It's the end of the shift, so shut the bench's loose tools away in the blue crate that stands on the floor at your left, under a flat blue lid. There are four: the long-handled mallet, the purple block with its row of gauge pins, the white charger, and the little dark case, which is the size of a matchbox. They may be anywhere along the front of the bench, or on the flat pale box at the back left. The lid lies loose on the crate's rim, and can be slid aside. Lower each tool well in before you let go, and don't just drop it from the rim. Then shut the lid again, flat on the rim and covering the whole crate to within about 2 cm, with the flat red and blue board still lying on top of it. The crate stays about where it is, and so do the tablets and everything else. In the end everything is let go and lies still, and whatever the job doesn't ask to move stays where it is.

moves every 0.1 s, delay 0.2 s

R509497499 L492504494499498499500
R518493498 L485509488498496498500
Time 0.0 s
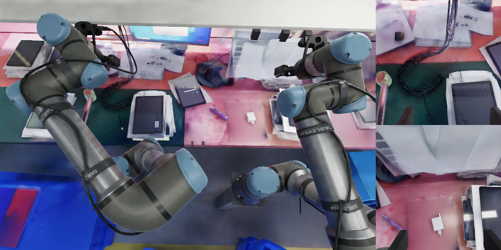C563 R604651382504586550600500493087 L419653391503588548600498497088

R529488497 L466519473495491496500
R533485497 L453526463493487494500
R538484496 L441532455491484494500
R538484496 L441533454491483494500
R538484496 L439534452490483495500
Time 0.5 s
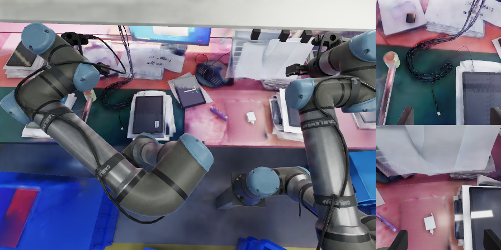C563 R614647380504586550600500492087 L406660381502591542599493509088

R537484496 L439534452491482494500
R538484496 L441536452491482495500
R538485496 L442537451491482495500
R538485496 L445540449491482495500
R538485496 L448542448492481495500
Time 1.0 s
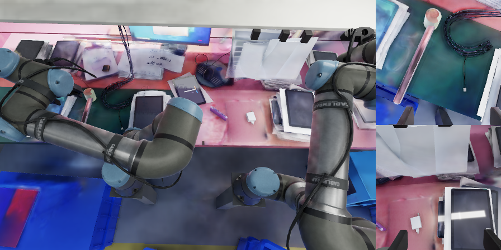C563 R632640377504586550600500492087 L377676361500596528592489538088

R538484496 L454546446492481495500
R538484496 L457548446492481495500
R531487497 L464551444492481494500
R524490498 L468553444493481495500
R511495499 L476556443494482494500
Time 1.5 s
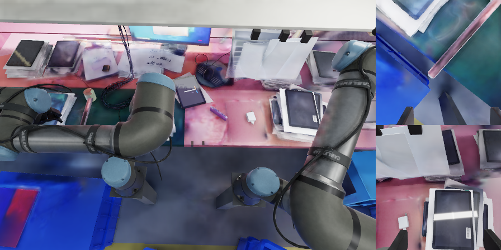C563 R649633375504586550600500492087 L354696337501599515575490565088

R505497500 L480558443494482494500
L489561443494483494500
L493562443494483494500
L501563444495484493500
L505563445495484493500
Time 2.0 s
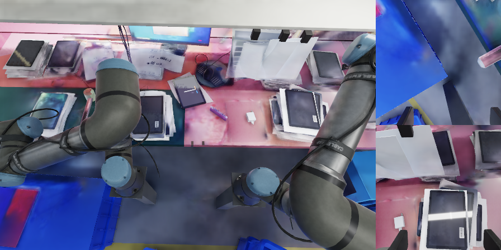C563 R654631374504586550600500492087 L344720314506600506555492583088

L512564447496485493500
L515564448496486493500
L520564450496487492500
L523563451496487492500
L526564453497487493500
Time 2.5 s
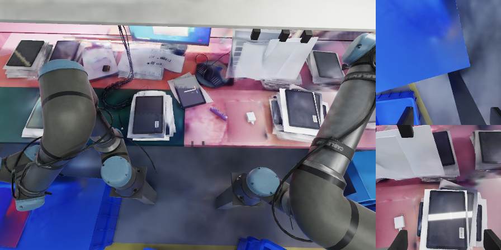C563 R654631374504586550600500492087 L347752286517599500530495595088

L526564454497488493500
L525566462497490494500
L524566468497492494500
L524568477498494496500
L523568482499496497500
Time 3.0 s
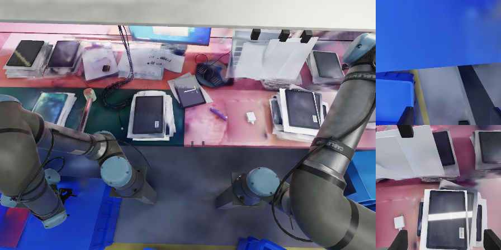C563 R654631374504586550600500493087 L357782265527596498512498599088

L522567490
L521566494500499499500
L519564497
L519564498
L514548500
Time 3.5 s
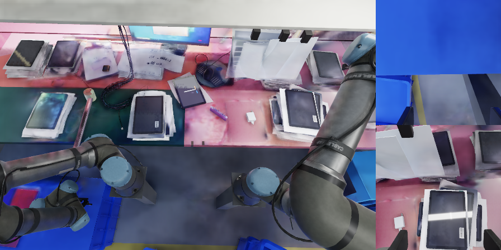C563 R654631374504586550600500493087 L367813259530595498507500600088

L510533500
L503513499
L502506499
hold
hold
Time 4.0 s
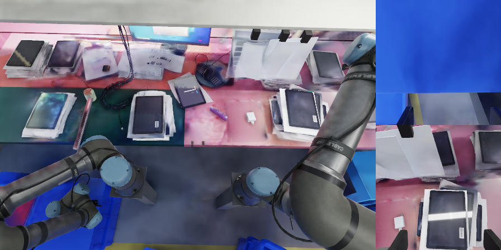C563 R654631374504586550600500493087 L372829258531595498507500600088

L499500500
L498501500
L497501500
L497501500499499500500
L497500500
L497500500
L497501500
L496501500
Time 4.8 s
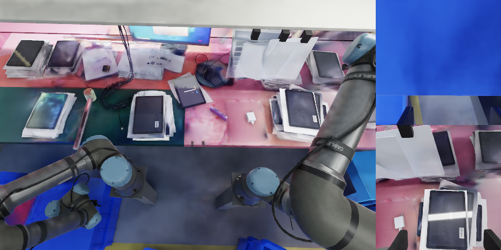C563 R654631374504586550600500493087 L371830258531595498506500600088

L497500500
L497500500
L497500500
L496500500
L496500500
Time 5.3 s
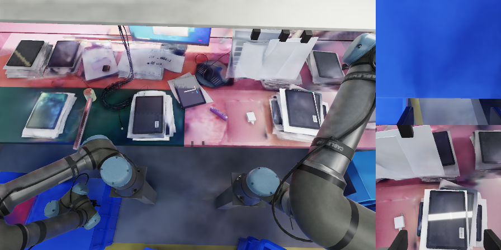C563 R654631374504586550600500493087 L370830258531595498506501600088

L496500500
L496500500
L496500500
L496500500
L497500500
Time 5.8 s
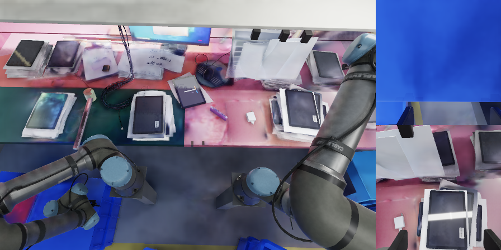C563 R654631374504586550600500493087 L368830258531595498506501600088

L496500500
L496500500
L496500500
L496500500
L496500500
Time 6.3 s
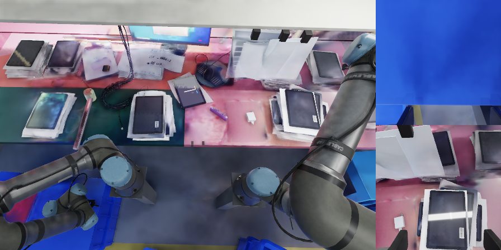C563 R654631374504586550600500493087 L367830258531595498506501600088

L496500500
L496500500
L497499500
L498500500
hold
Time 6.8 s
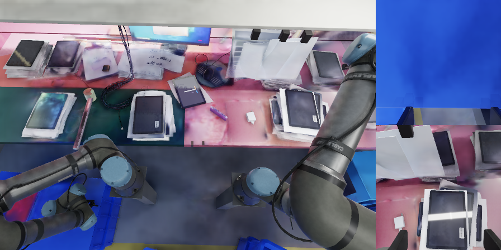C563 R654631374504586550600500493087 L366831258531595498506501600088

hold
L500501500
L500502500
L500502500
hold
L500501500
L500502500
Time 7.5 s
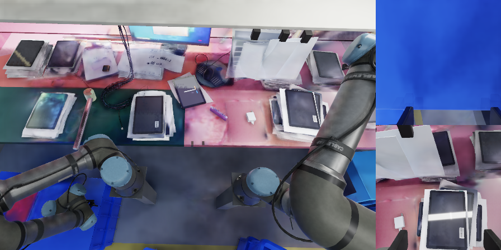C563 R654631374504586550600500493087 L366831258531595498506501600088

L500502500
hold
L500501500
L500502500
L500502500
hold
L500501500
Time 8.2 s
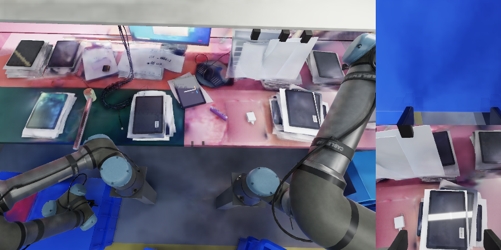C563 R654631374504586550600500493087 L366832258531595498506501600088

hold
L500502500
hold
L500502500
hold
L500502500
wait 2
L500501500
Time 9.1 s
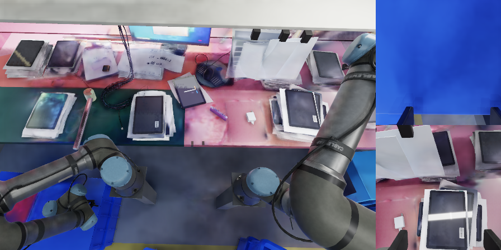C563 R654631374504586550600500493087 L366833258531595498506501600088

L500502500
L500502500
hold
L500501500
hold
L500502500
hold
L500502500
hold
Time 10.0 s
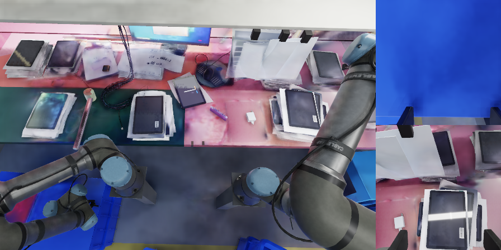C563 R654631374504586550600500493087 L366834258531595498506501600088

L500502500
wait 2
L500501500
hold
L500502500
hold
L500502500
L500500500
hold
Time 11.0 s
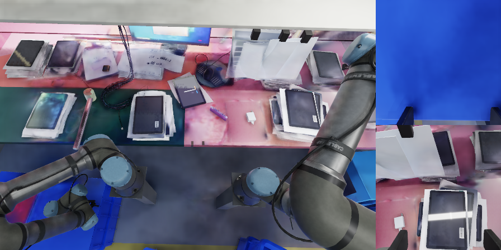C563 R654631374504586550600500493087 L366835258531595498506501600088

L500499500
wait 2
L504494500
L509488500
L518489499
L524496499
L525503499
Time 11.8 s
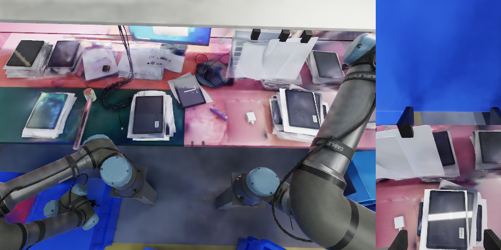C563 R654631374504586550600500493087 L368832258531595498506500600088

L523506501
L514510500
L507513501
L501509500
L500504500
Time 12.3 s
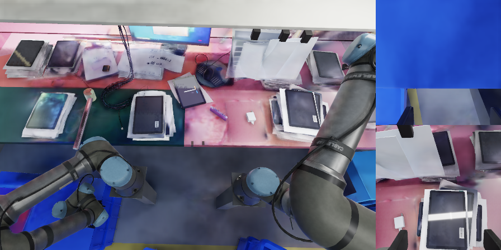C563 R654631374504586550600500493087 L377834258531595498506501600088

hold
hold
L495500500
L489500500501501499500
L484500500
L483500500
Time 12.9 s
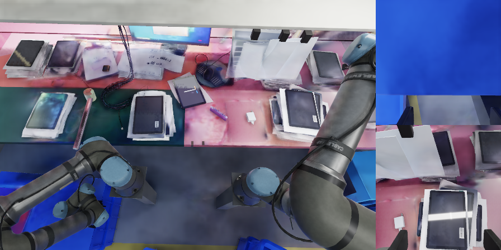C563 R654631374504586550600500493087 L376836258531595498506500600088

L483500500
L481500500
L474500500
L469499501
L460499501
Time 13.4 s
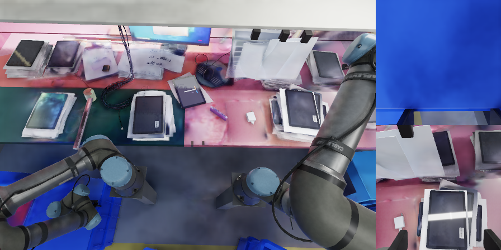C563 R654631374504586550600500493087 L368836259532595498506499600088

L455499501
L448500501
L448500501
L447500501
L448499501
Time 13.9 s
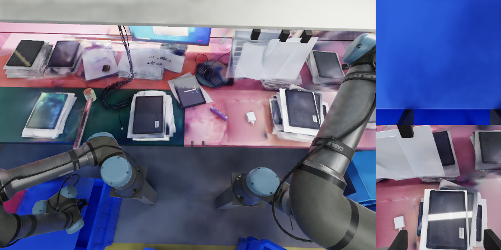C563 R654631374504586550600500493087 L349836260532595498507499600088

L447499501
L447499501
L449500501
L453500502
L461501502
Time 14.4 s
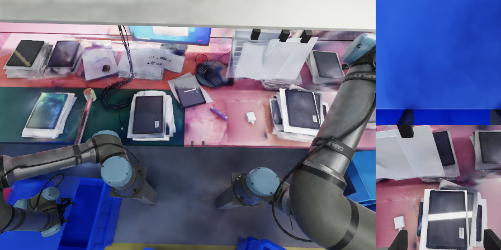C563 R654631374504586550600500493087 L328836261532595498507500600088

L466501502
L476501502
L481501502
L489500501
L490501501
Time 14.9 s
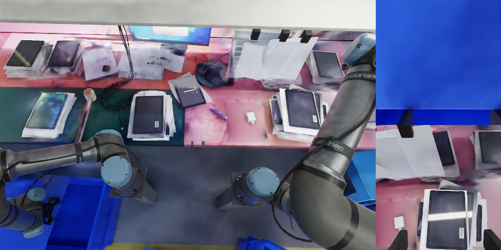C563 R654631374504586550600500493087 L309836262531595498507500600088

L496501501
L497501501
hold
hold
L511490501
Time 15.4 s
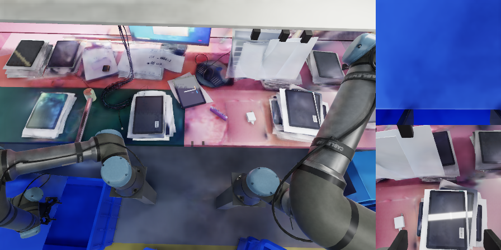C563 R654631374504586550600500493087 L306836262531595498507500600088

L521481501500500501500
L527457504500500504500
L525441506500500506500
L524428509500500507500
L524428509500500507500
L524428509500500508500
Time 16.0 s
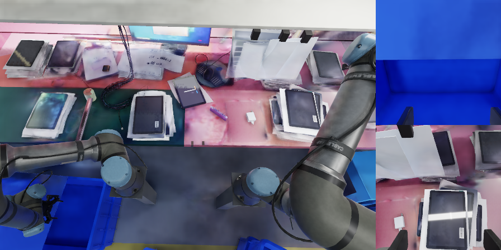C563 R654631374504586550600500493087 L316820264527596499507500600088

L524428509500500508500
L524428509500499508500
L524428509500499507500
L522435509500500507500
L520442508500500506500
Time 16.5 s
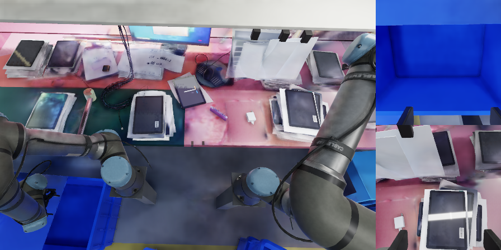C563 R654631374504586550600500493087 L326791268517599499507500600088

L514461505500500504500
L509476503
L504492501
L502497501
hold
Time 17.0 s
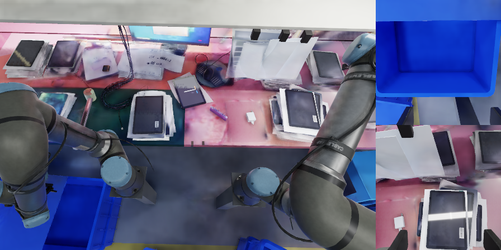C563 R654631374504586550600500493087 L334767271509600499506500600088

hold
L501493510500503501500
L503487519500506501500
L505473540501513502493
L507465553501518503493
L508458565501522504488
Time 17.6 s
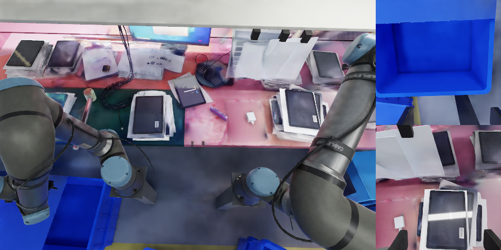C563 R654631374504586550600500493087 L335764275508600499511500599088

L508458565501522503494
L509458567501522503490
L508459568501523503495
L508463570501525503492
L508467572500526502500
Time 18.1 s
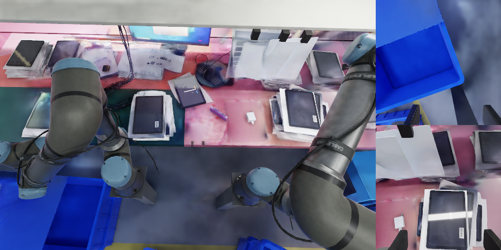C563 R654631374504586550600500493087 L340746304503600499544499590073

L509472574500528502495
L509474575500529501500
L510479576500530501500
L510483577500530500500
L510487577500531500500
